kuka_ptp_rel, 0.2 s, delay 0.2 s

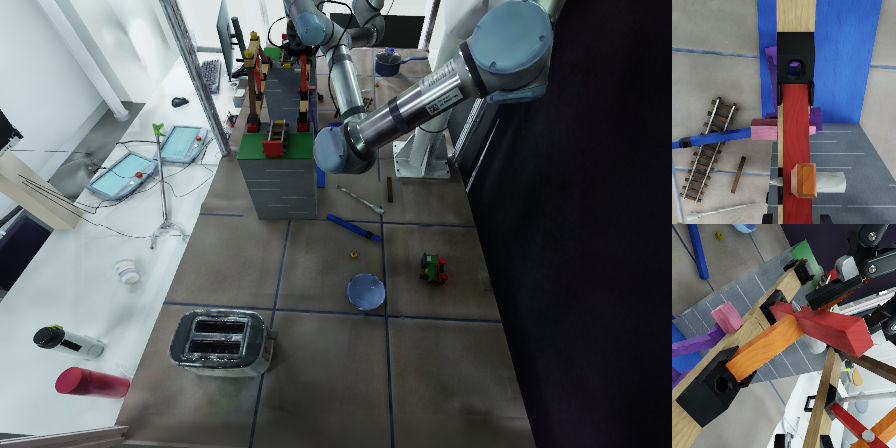R joints 59 -51 91 -25 129 -47, 612 -84 440, 31 81 -50, 46 33 82, 26. L joints -57 -154 -95 -81 -140 201, 555 -10 471, 3 -42 -91, 100 8 0, 34. Camera 384 1118 1019, 2 -57 -82, -100 -5 1

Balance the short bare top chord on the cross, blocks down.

L: PTP_REL {A1 -0.81, A2 -0.28, A3 -0.61, A4 1.41, A5 -0.69, A6 0.67}
